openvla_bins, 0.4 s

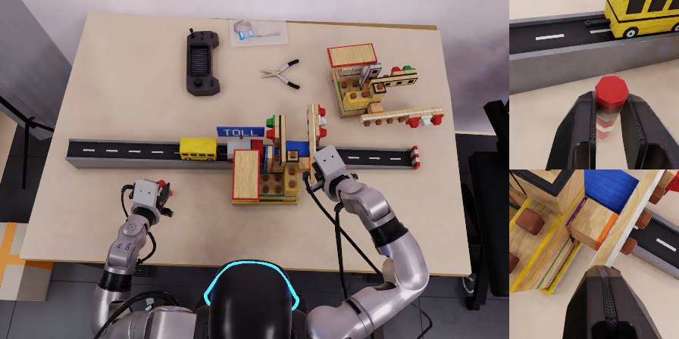R 153 14 911, -32 -25 91, 87 -46 18, 0. L -231 40 947, 22 -62 75, 97 25 -8, 17. Camera 985, 0 -34 -94

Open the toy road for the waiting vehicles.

128 128 128 128 128 128 0 128 127 127 128 128 128 0
